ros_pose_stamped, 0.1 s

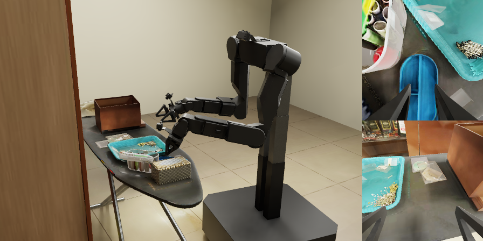R 449 -239 107, 93 -2 -36, -3 -100 -2, 99. L 514 94 62, 40 -22 -89, -51 -86 -2, 34. Camera 1033 1686 823, -32 -88 -34, -94 34 0
right_pose: {position: {x: 0.4486, y: -0.2388, z: 0.1070}, orientation: {x: 0.824, y: -0.017, z: 0.567, w: 0.000}}
right_gripper: {position: 0.0991}
left_pose: {position: {x: 0.5136, y: 0.0941, z: 0.0617}, orientation: {x: 0.937, y: -0.257, z: 0.231, w: 0.053}}
left_gripper: {position: 0.0342}

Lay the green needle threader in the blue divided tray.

left_pose: {position: {x: 0.5072, y: 0.0980, z: 0.0996}, orientation: {x: 0.916, y: -0.256, z: 0.305, w: 0.051}}
left_gripper: {position: 0.0346}
